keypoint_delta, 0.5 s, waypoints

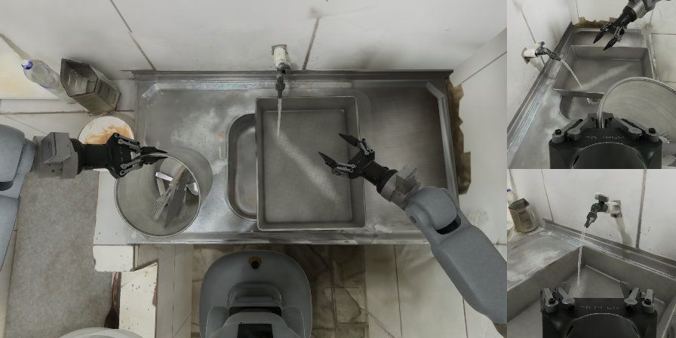R 208 846 221, -63 45 64, 74 9 67, 78. L -207 702 158, 72 67 17, 18 5 -98, 10. Camera 1423, 0 98 18, 100 0 0

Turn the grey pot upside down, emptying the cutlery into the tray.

R468496521470495418452491494 L499532552498500510500502492
